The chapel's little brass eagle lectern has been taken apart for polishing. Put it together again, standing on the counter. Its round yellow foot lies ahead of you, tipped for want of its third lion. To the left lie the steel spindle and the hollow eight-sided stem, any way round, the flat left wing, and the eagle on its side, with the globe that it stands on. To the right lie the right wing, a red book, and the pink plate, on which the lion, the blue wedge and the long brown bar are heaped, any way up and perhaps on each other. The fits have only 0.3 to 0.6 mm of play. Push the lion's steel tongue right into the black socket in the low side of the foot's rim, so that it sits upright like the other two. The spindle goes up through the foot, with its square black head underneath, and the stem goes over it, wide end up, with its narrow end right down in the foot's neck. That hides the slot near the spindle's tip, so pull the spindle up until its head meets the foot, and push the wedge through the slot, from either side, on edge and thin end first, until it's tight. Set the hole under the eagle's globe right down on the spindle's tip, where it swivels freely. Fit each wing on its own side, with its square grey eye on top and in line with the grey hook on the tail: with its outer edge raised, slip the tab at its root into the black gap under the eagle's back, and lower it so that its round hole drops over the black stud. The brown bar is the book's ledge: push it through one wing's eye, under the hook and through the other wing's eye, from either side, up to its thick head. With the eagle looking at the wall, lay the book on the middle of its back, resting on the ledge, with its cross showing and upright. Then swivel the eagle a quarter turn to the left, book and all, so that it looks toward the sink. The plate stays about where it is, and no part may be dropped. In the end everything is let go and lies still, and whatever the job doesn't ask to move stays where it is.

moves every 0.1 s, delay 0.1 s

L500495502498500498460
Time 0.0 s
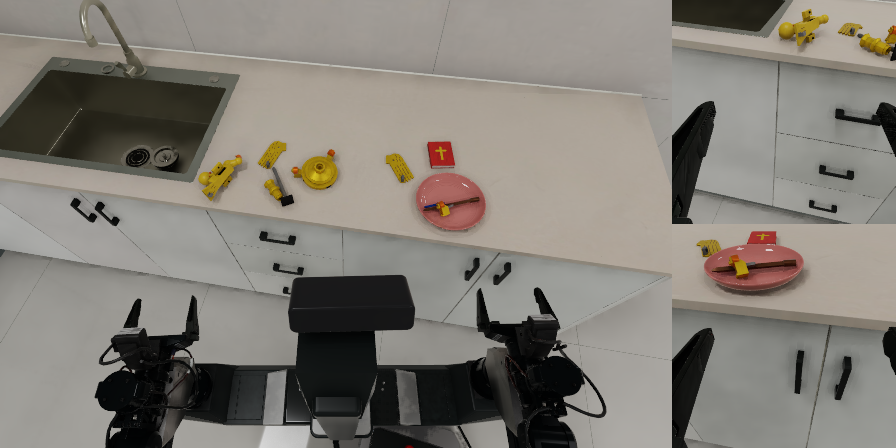C560 R584678315499503600600500501105 L414675311496500600600497504106

L500490503496500496460
L500480510492499491460
L500473515489499488466
L499470525486497487479
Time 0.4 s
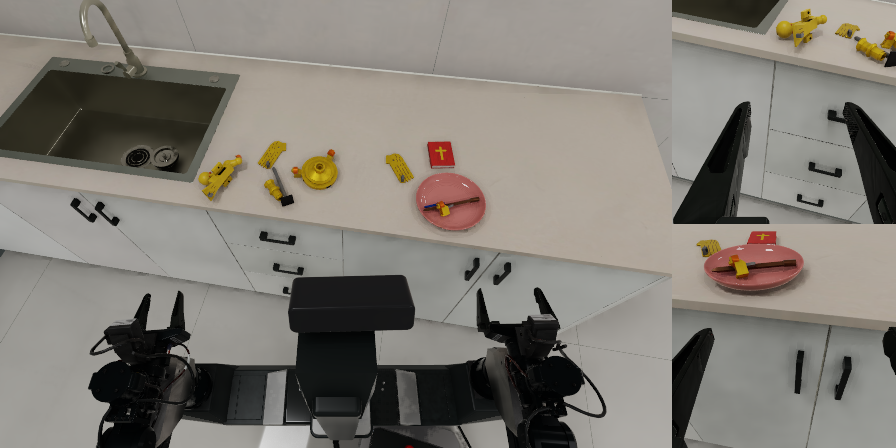C560 R584678315499503600600500501105 L413669314495509599599486506048

L500469531486497487492
L500476535486496489500
L503481535488496492500
L505486533489497493500
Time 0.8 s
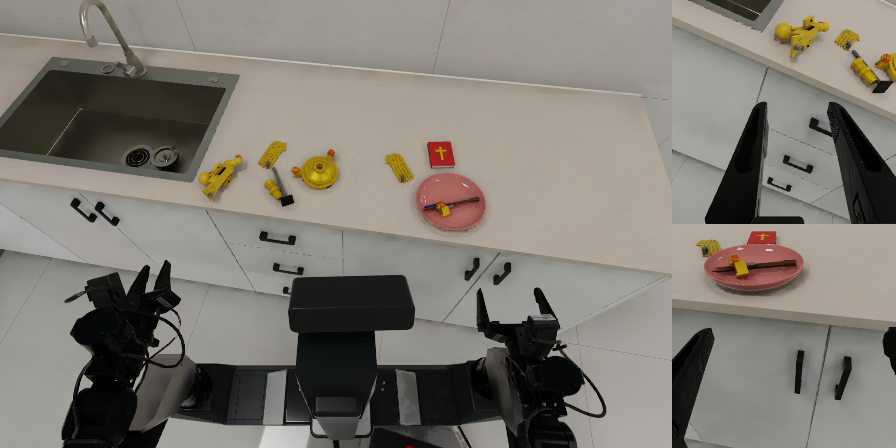C560 R584678315499503600600500501105 L411659326490526596594472518040

L515489534490501494500
L508492536491496494500
L512494538491497495500
L507498524494498497500
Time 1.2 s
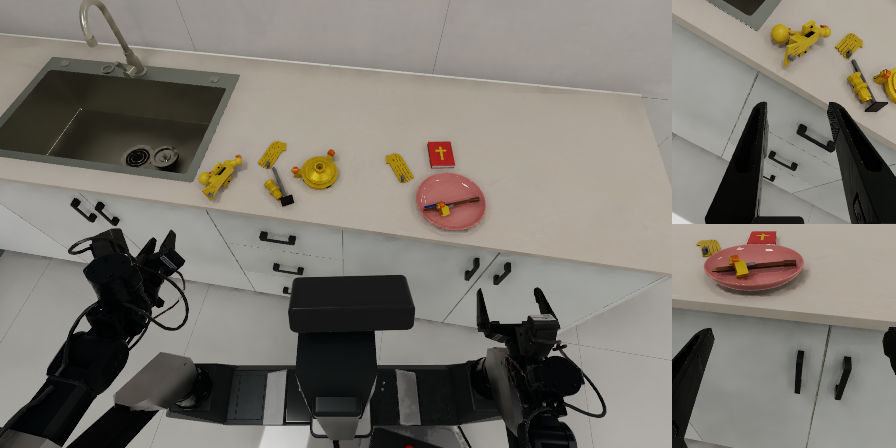C560 R584678315499503600600500501105 L415655339491538592591465523040

L509500523495498498500
L512501527494496497500
L517503536493497497500
L512504523495499499500
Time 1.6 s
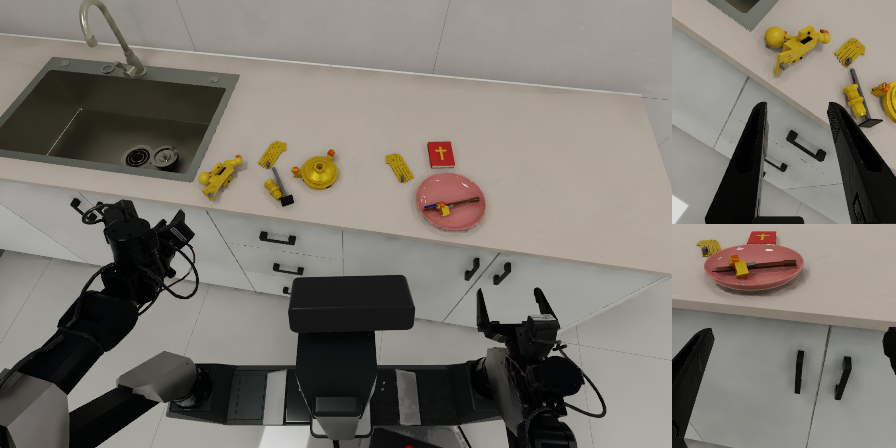C560 R584678315499503600600500501105 L419655350489544589588463529040

L513507520496498499500
L517509523496496499500
L523514530494497499500
L525519528495497500500
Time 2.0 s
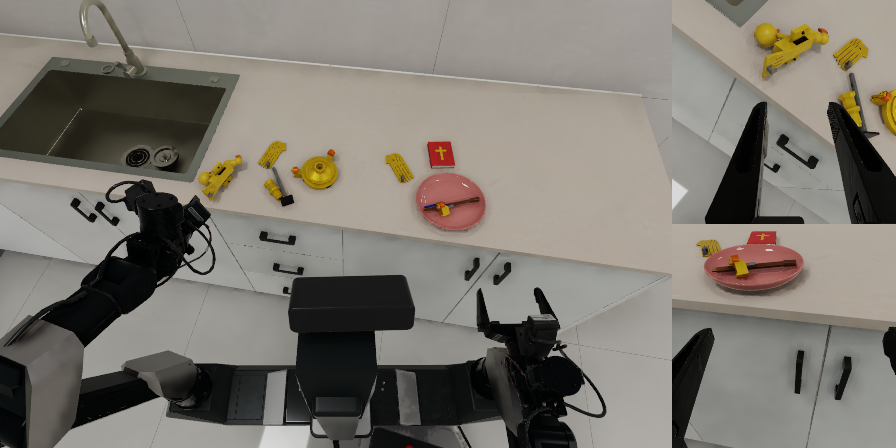C560 R584678315499503600600500501105 L424659359486550586586464535040

L524520524496497500500
L526522523496498500500
L517514515
L517514515498498501500
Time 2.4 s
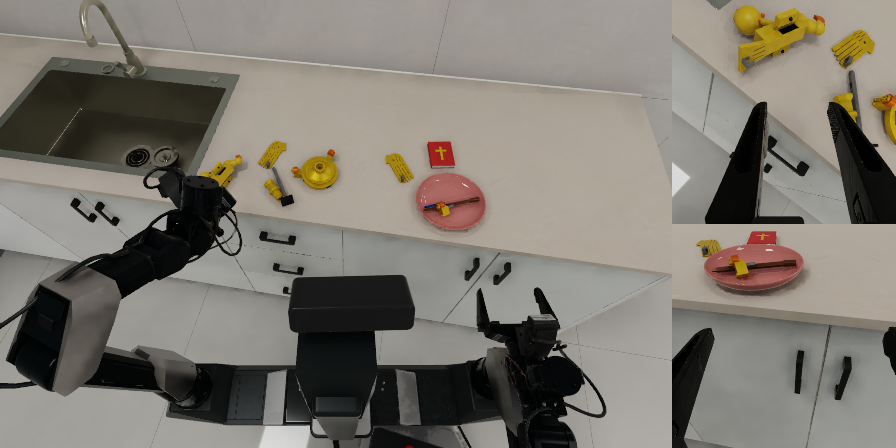C560 R584678315499503600600500501105 L432667367483554582585466540040

L519515518498496500500
L526521523497497500500
L517517515497499501500
L516515514497498501500
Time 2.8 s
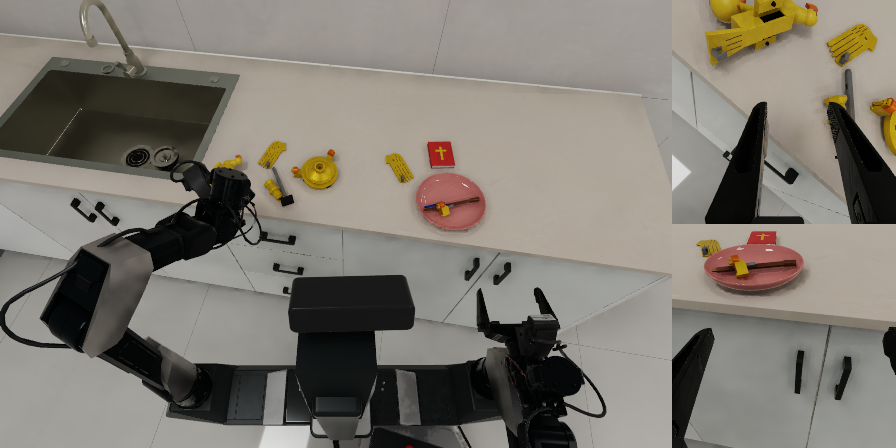C560 R584678315499503600600500501105 L439673374479557580584468544040

L519515518498497500500
L525521522497497500500
L517518514497498501500
L514514512498498501500
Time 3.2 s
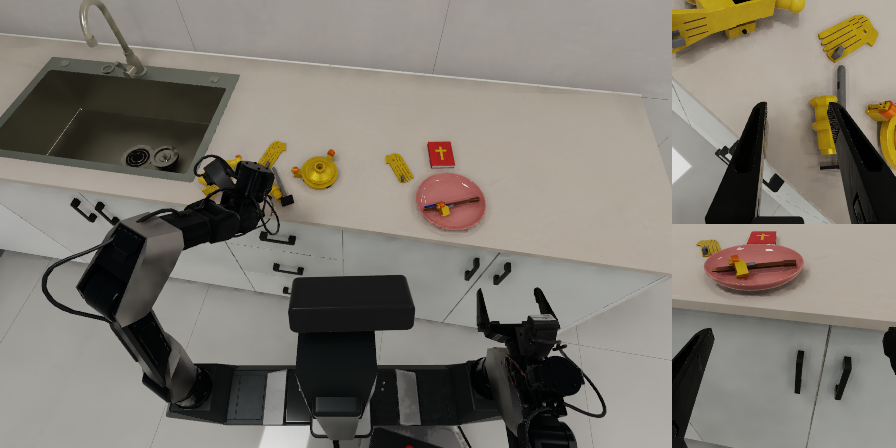C560 R584678315499503600600500501105 L446679381476559577582469548040

L514510513499498500500
L515511513498498500500
L512513510497498501500
L510509509
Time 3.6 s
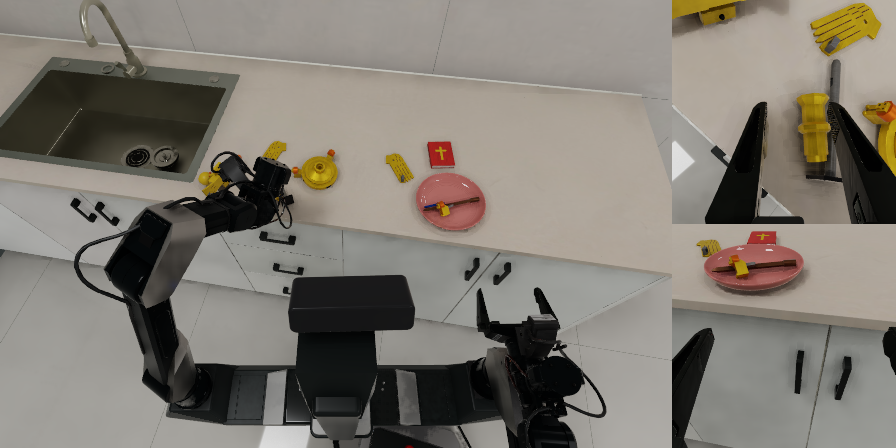C560 R584678315499503600600500501105 L450683385474560575580470551040

L507506507
L506505505
L505504504499498500500
L506504505
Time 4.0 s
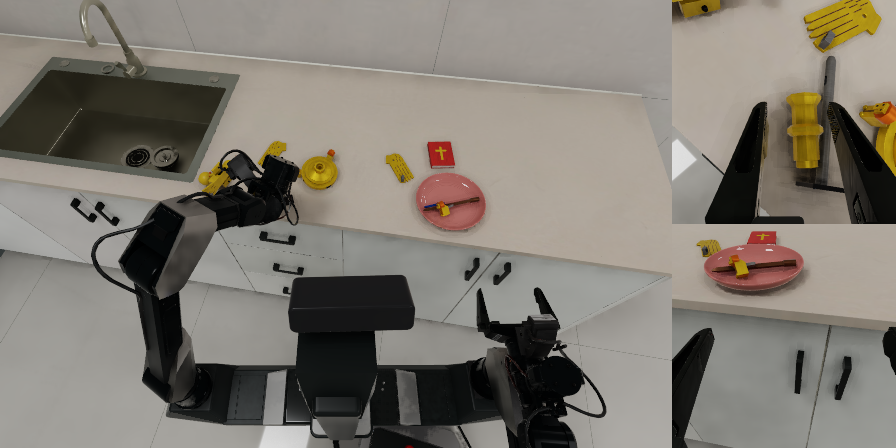C560 R584678315499503600600500501105 L452685388473561575580471552040

L506505505
L505505505
L503504503
L502502502
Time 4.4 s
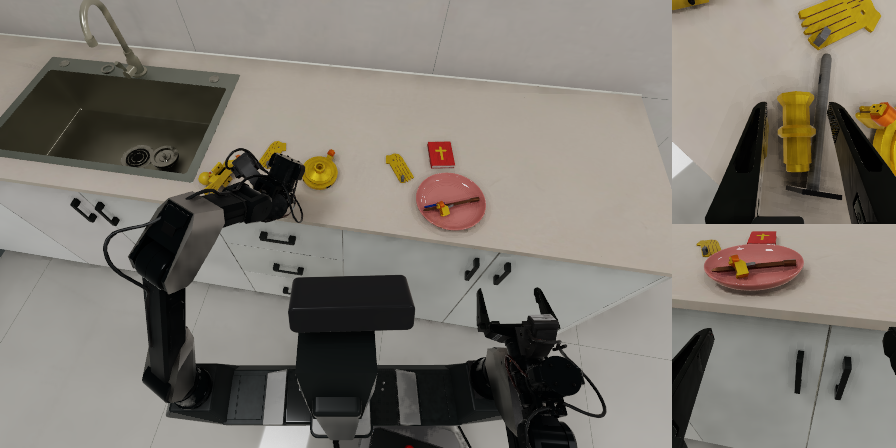C560 R584678315499503600600500501105 L454686389473561574580471553040

hold
hold
hold
hold
L501503502500499500495
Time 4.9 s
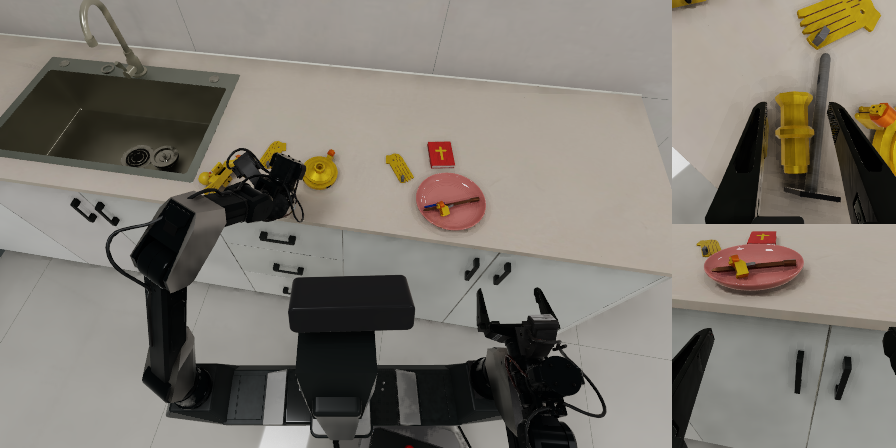C560 R584678315499503600600500501105 L454686390473561574580471553040

L501507504499499500495
L501512507
L500513508
L499511507500499499500
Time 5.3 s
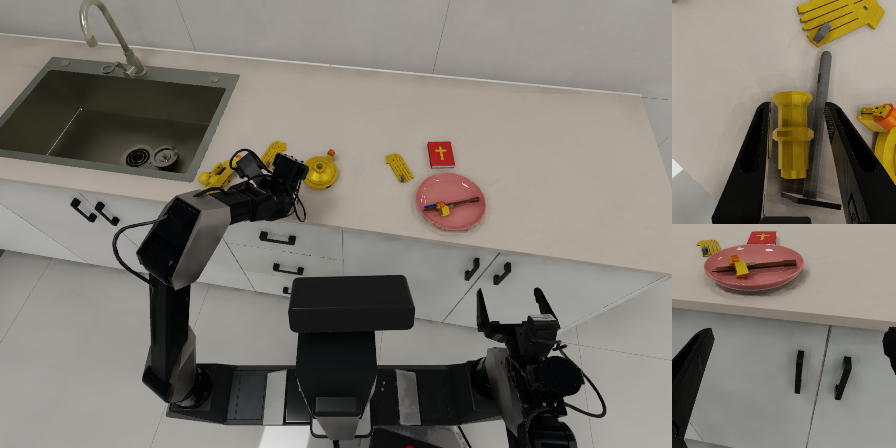C560 R584678315499503600600500501105 L455690391472562574579472554036

L498507505
L498506504
L498506504
L498508504
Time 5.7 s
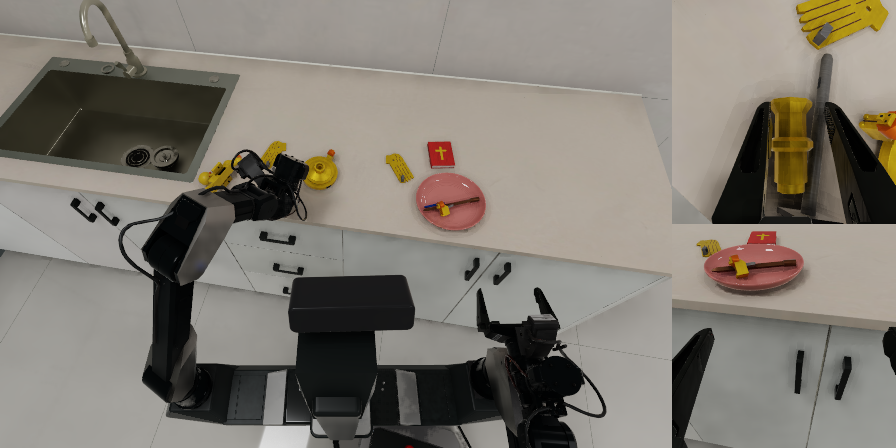C560 R584678315499503600600500501105 L455691393472561574578470554036

L498507504
L498506503
L498505503
L498504501
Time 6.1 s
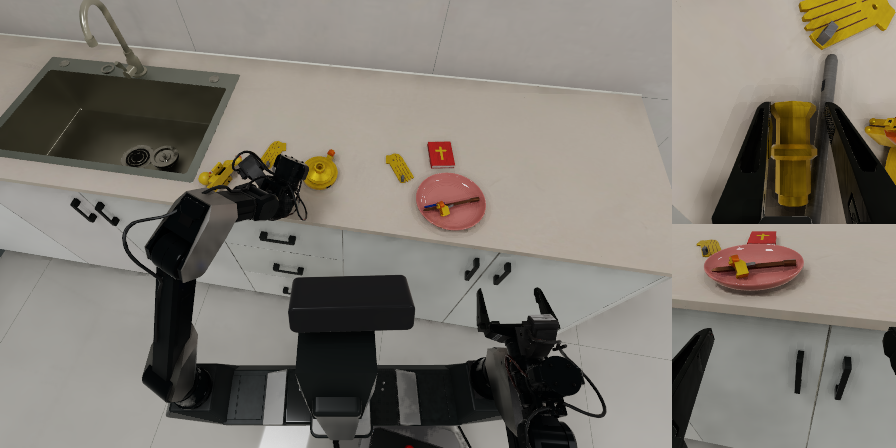C560 R584678315499503600600500501105 L455693394472561574578470555036

L498503501
L498502500499500500464
L499501501499500500464
L499501501500500500471
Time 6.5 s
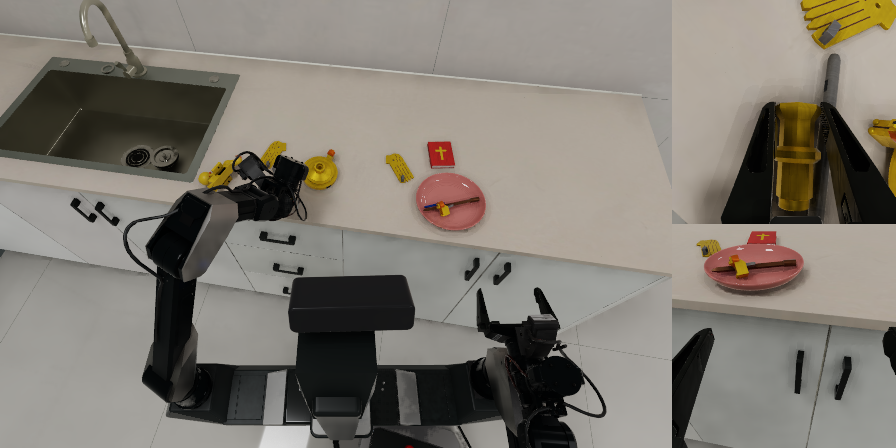C560 R584678315499503600600500501105 L455694394472561574578470555030

L499501500499500500471
L498501500499500500471
hold
hold
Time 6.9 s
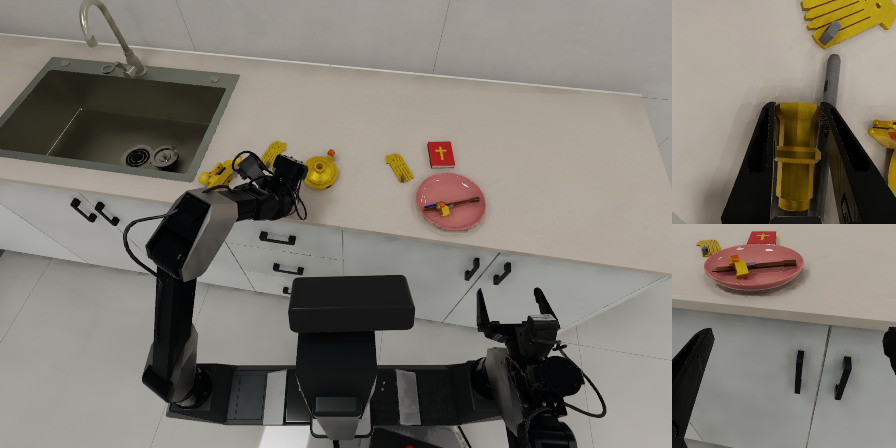C560 R584678315499503600600500501105 L454694395472562574578470555030

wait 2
L500496500
L500492500
L496485501
L493478503501499500490
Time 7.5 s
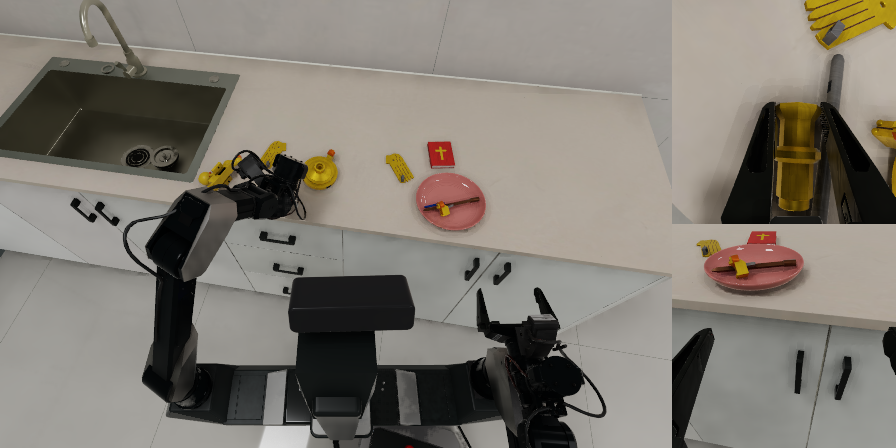C560 R584678315499503600600500501105 L454694394472563572579473555030

L483479506503497499490
L479486508503497499490
L477494507502497499490
L486497504
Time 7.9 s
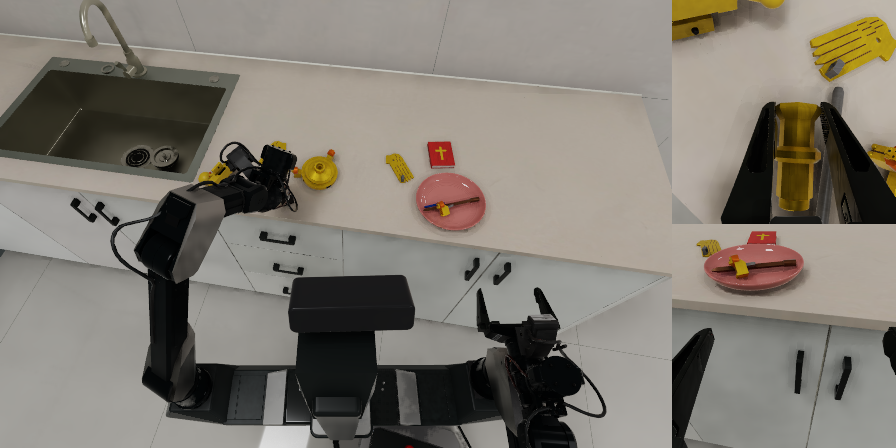C560 R584678315499503600600500501105 L446689396469562572577472557030

L490500503
L492502503502499499490
L491503502
L493503502
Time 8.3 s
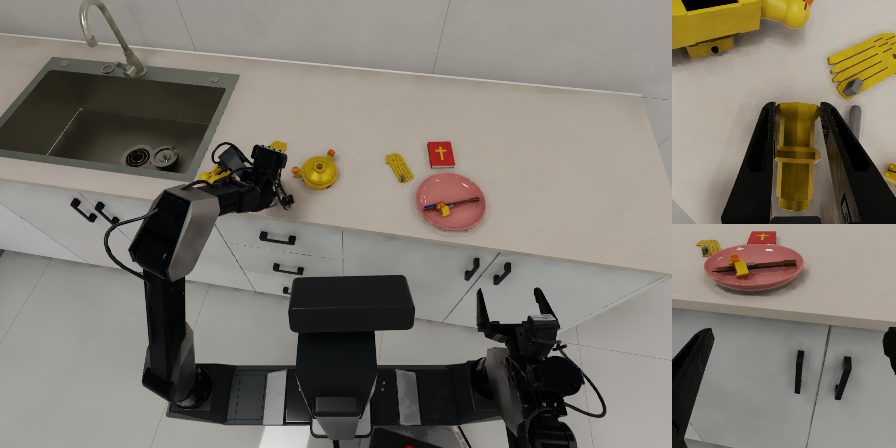C560 R584678315499503600600500501105 L443690397469562572576471558030

L496501502501499500490
L498502502
L500504501
L500504501
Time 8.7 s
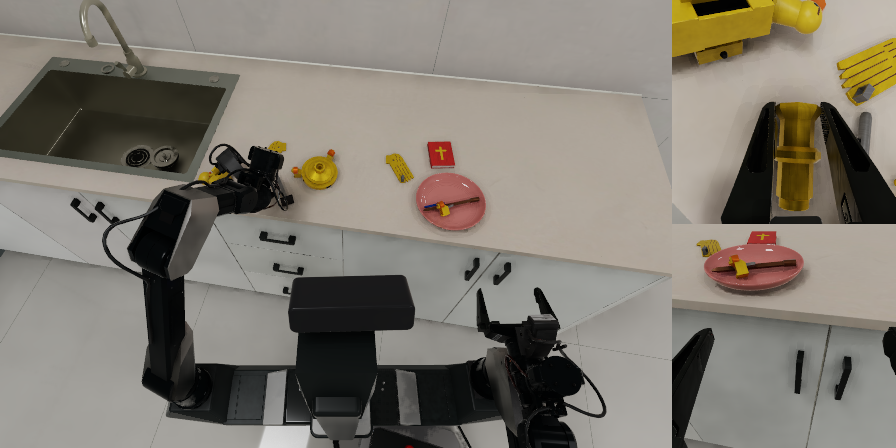C560 R584678315499503600600500501105 L442692397468562572576471558030

L500503501
L501501501
hold
hold
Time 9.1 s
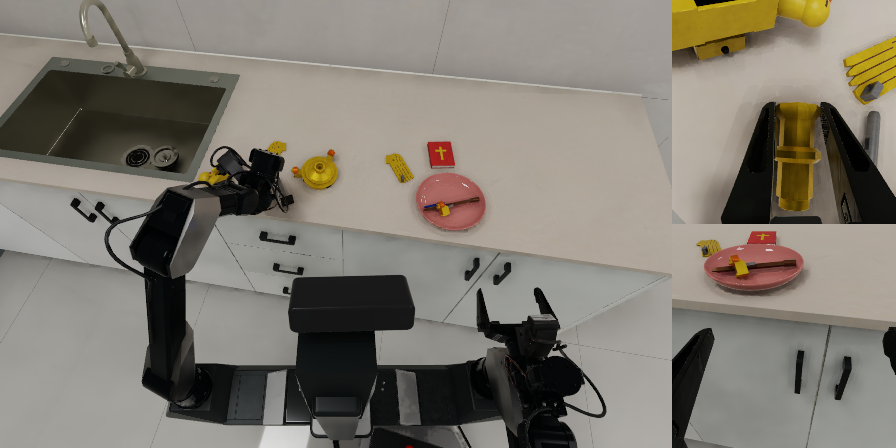C560 R584678315499503600600500501105 L442693397468562572576471559030

L501498501
L501498501
hold
hold
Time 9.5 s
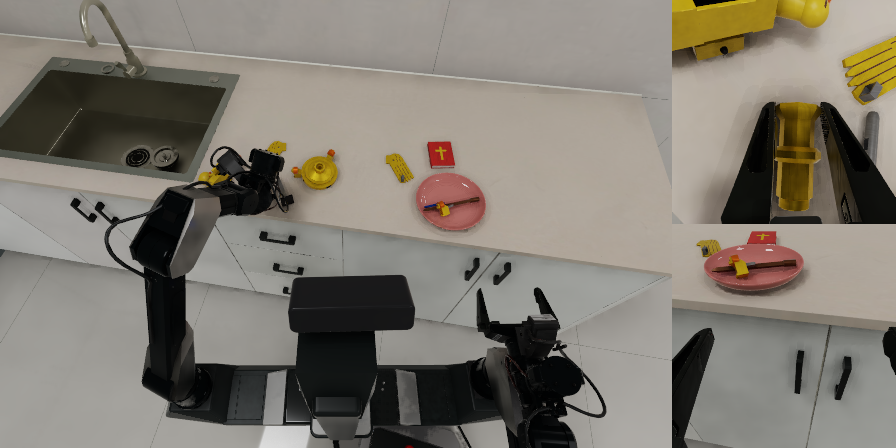C560 R584678315499503600600500501105 L442693397468562572576471558030

hold
R500498501498500502460 L500500500500500500514
R500495502497500505460 L500500500500500500510
R500490505494501510460 L500500500500500500508
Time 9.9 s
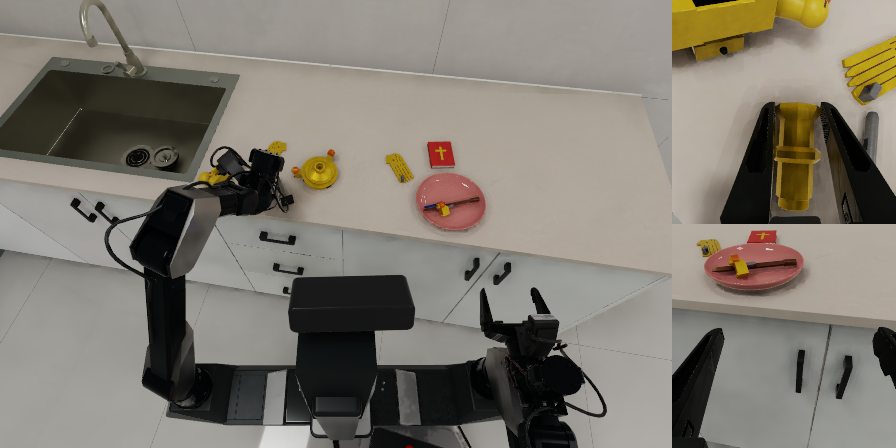C560 R584677315499505600600503501073 L442693397468562572576470558039

R500488508491501514470
R500486512489501516482 L500497498
R498486515488500516494 L501494497
R496487518488499516500 L502487495
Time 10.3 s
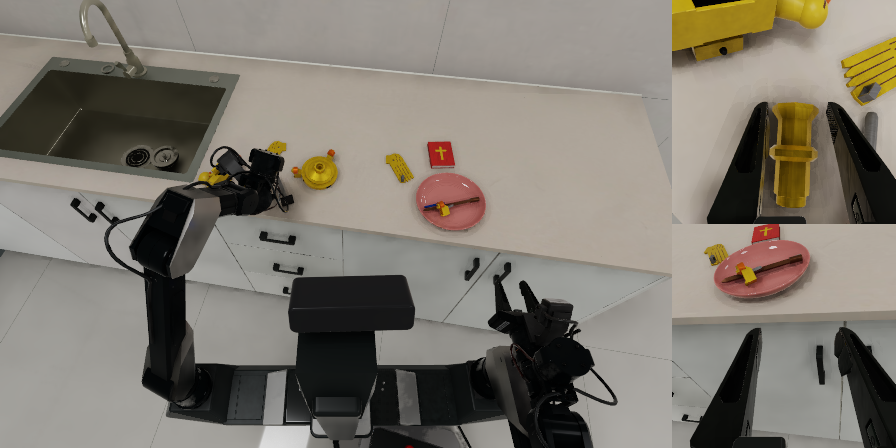C560 R584672319498517599597524498044 L441693397468562572576471558039

R495488519487499517500 L504482492499501499500
R493491522487499517500 L508480492497503496500
R492491524487499516500 L509482494495505493500
R491494526487499516500 L511487496492508491500
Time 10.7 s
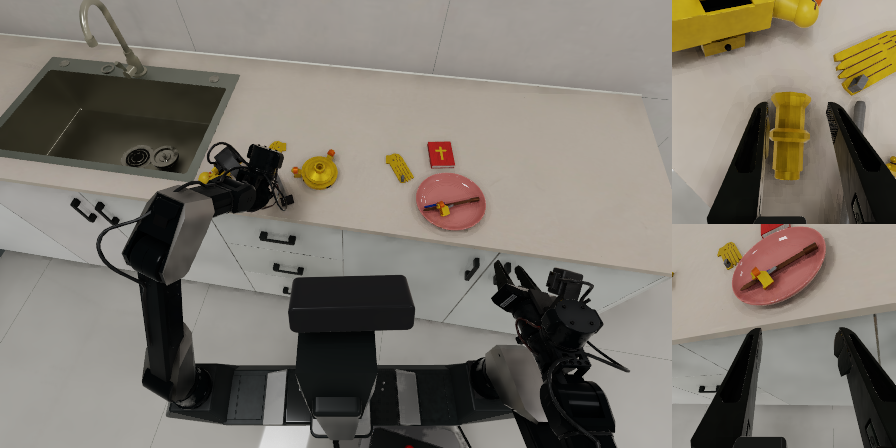C560 R582667326492531595589546493044 L444687394474566570577470557039

R492496528486500515500 L511490496490510489500
R492499530486502515500 L509491498489510489500
R492501531486503515500 L508490498489510490500
R490505532485502515500 L508491499490510489500
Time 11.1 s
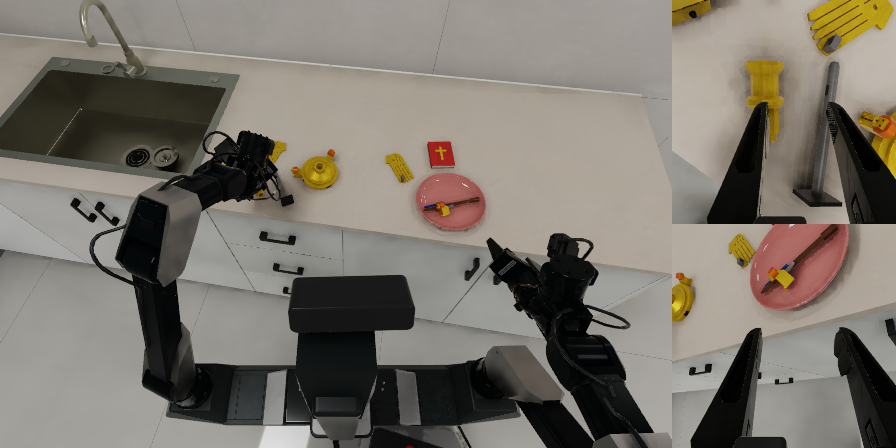C560 R578666337486545588577561481044 L450684392496579562579465550039

R490509533485503514500 L509494498489510489500
R489515534485504513500 L508498498488510490482
R487519533484505513500 L509500499488510490482
R487521533484506513500 L509504499489510490490
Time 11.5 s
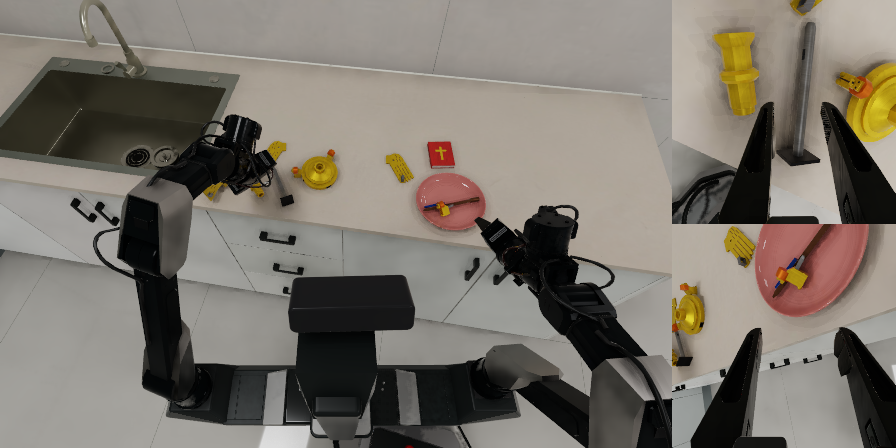C560 R574670348481558579562570464044 L454682391518586548581459543022

R487522533484506512500 L509506499489510490500
R492516521490503506500 L504505499493505494500
R492515520490502506500 L503505500493505494500
R491513521490504509500 L506504497492507493500
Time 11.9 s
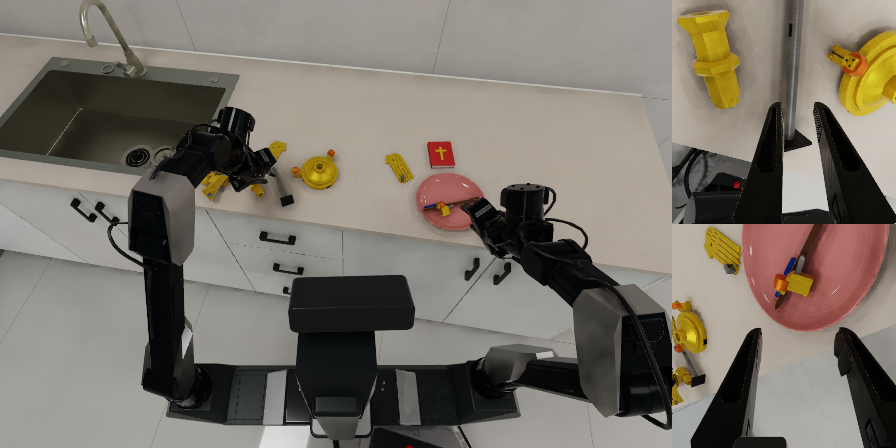C560 R570676357478568570550569448044 L458684390533588534580454539022

R491513521491504508500 L504504500493506494500
R493514517491503506500 L504506500493505495500
R493511515492502506500 L504504500494504495500
R494508514494502505500 L503503500496503496500
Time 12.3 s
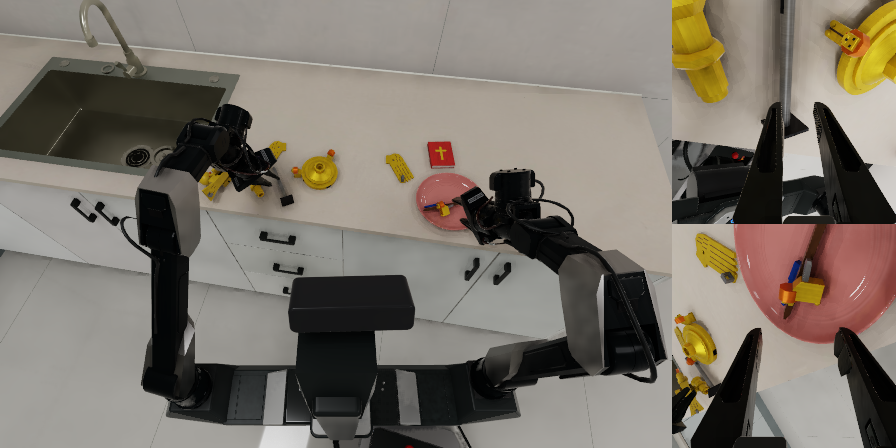C560 R567679364475573563541567438044 L460685389543587523579451537022

R496508511495502504500 L502503500497503497500
R497507508496501503500 L502502499497503497500
R497505506497501502500 L501502500497502498500
R497504506497501503500 L500502500497502498500
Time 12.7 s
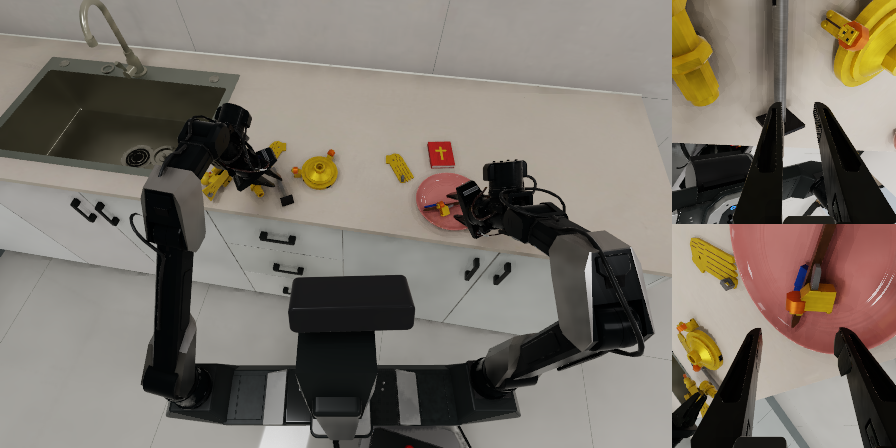C560 R565682368473575560537566434044 L461686389548586519578449536022

R497504506497501503500 L501502500498502498500
R497505507497501503500 L501502500498502498500
R498505506497501502500 L501501499498502498500
R499503503
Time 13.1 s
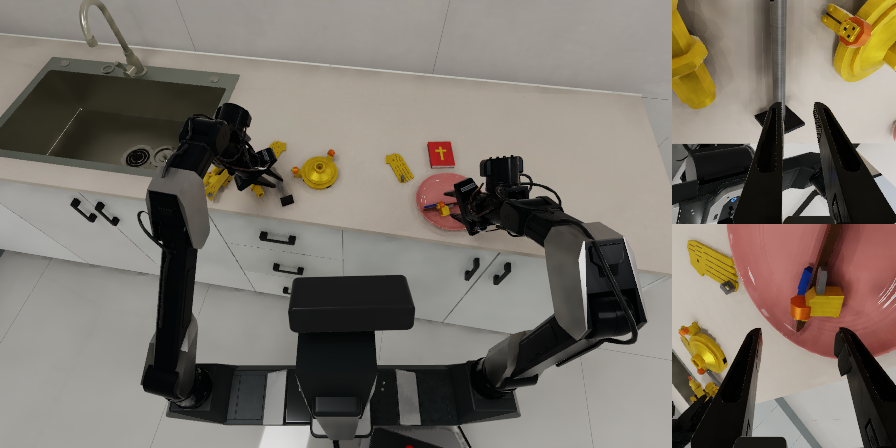C560 R564683370472577558534564431044 L462686389551585515578447535022

hold
hold
hold
L500504500498500500500
L501508500
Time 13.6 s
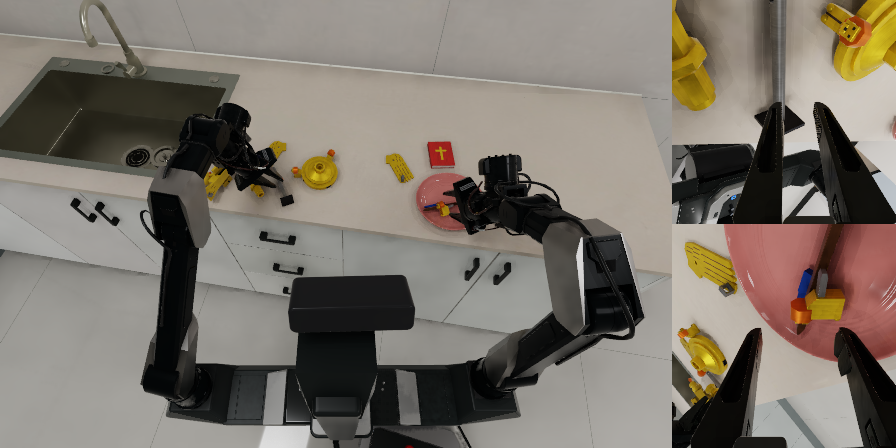C560 R564684370471577557534564431044 L462686389551585514578448535022

L503514501498500501500
L503514500
L503511500498500501500
L503508499
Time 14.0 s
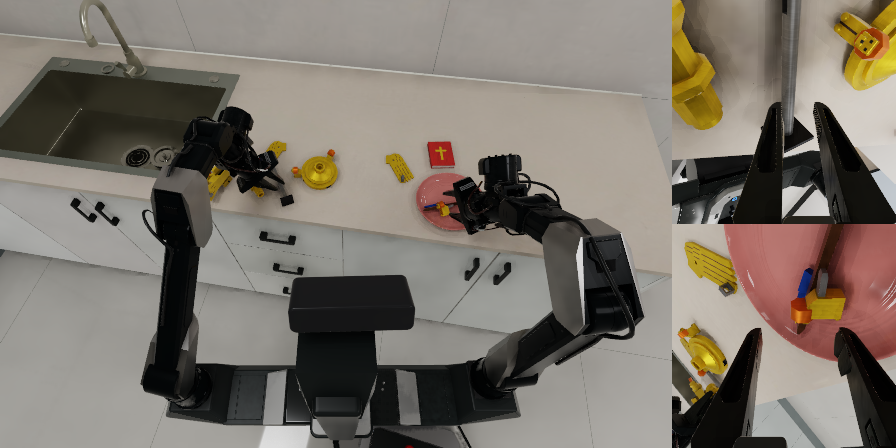C560 R564684370471577557534564431044 L462691389551585512578449536022

L504506500
L504507500
L503508499
L503505499
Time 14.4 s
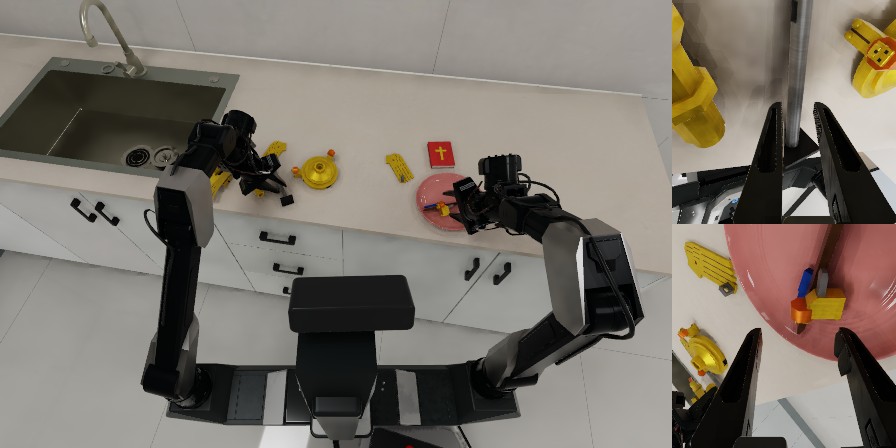C560 R564684370471577557534564431044 L463694389551585511578449536022

L502503499
L503502500
L502502499
L502501499
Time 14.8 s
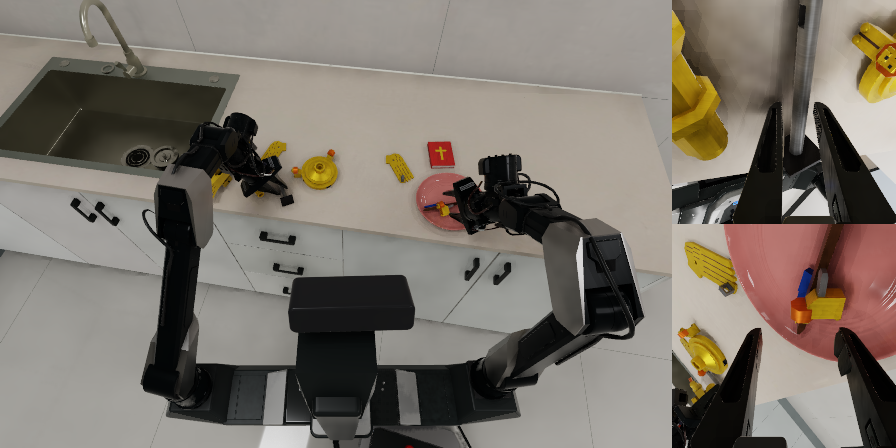C560 R564684370471577557534564431044 L464695389551585511578449536022

L502500499500500500478
L502500499499500500478
L501500500499500500490
L501500500500500500491
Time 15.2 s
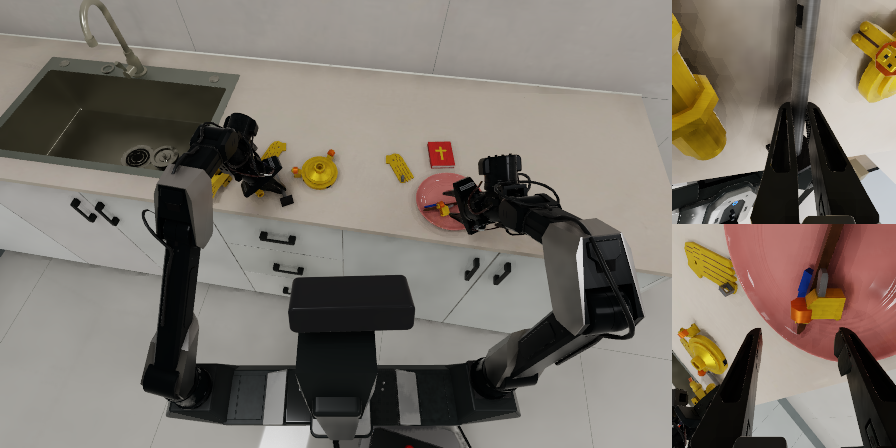C560 R564684370471577557534564431044 L464695389551585511578449537010

L501500500500500500491
hold
hold
hold
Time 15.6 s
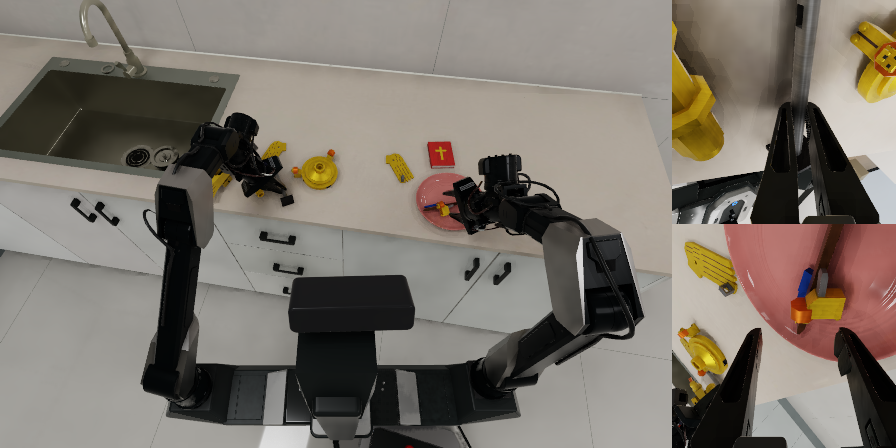C560 R564684370471577557534564431044 L464695389551585511578449537010

hold
L500496500
L500492500501500500491
L501484501504500500491
